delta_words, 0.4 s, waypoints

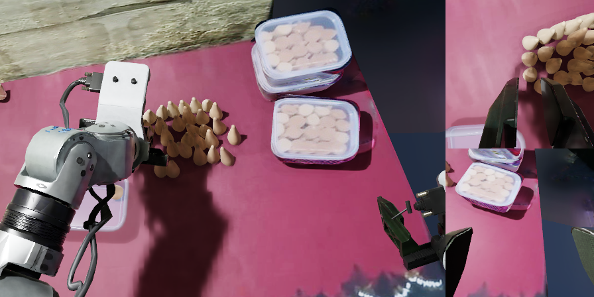R 213 603 185, -21 60 77, 96 -1 27, 82. L -108 689 289, 6 87 49, 99 0 -12, 18. Camera 746, 0 93 37, 100 0 0

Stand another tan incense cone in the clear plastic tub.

R right 0 L right 3 down 14 away 11 tipaway 0 open 2
